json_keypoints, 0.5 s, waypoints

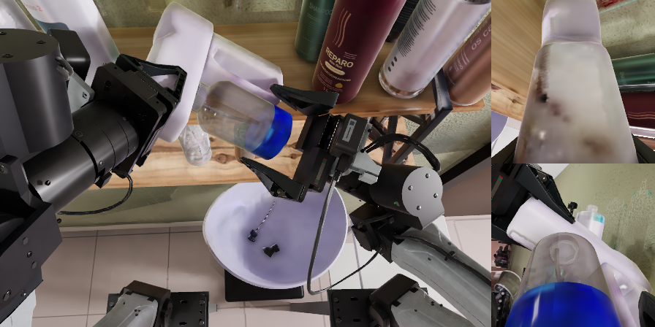R 218 20 401, 28 86 43, 89 -40 20, 97. L 232 136 455, 77 -38 -52, 28 -53 80, 55. Camera 12 50 783, 38 -1 -93, -2 -100 0
{"right": {"points": [183.5, -82.5, 349.3, 165.3, 43.5, 389.3, 269.8, -3.1, 413.2]}, "left": {"points": [140.2, 181.5, 517.2, 242.7, 116.1, 485.0, 221.3, 155.8, 424.5]}}

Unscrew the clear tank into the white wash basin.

{"right": {"points": [185.3, -70.1, 351.5, 165.7, 56.1, 391.2, 271.4, 9.3, 416.1]}, "left": {"points": [137.6, 182.2, 518.2, 234.6, 127.4, 470.3, 225.0, 145.6, 442.5]}}
